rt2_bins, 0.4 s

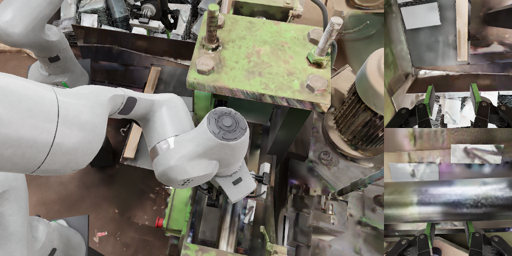R 444 -234 171, 1 0 -100, -34 -94 0, 49. L 351 284 224, 1 0 -100, -95 32 -1, 59. Camera 347 -490 974, 7 48 -87, 99 -14 0

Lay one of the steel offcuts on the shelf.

0 128 128 127 128 128 128 133 128 128 127 128 128 128 81
